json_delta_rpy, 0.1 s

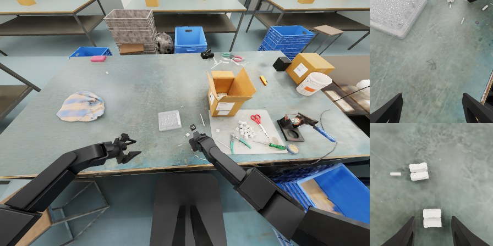R 449 -39 17, 44 22 -87, 46 -89 1, 39. L 380 274 111, 40 -58 -71, -82 -57 1, 66. Base. Camera 218 23 637, 50 0 -86, -1 -100 0

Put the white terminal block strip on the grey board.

{"right": {"position": {"x": -0.1, "y": -0.3, "z": -0.9}, "grip": 0.41}, "left": {"grip": 0.67}}
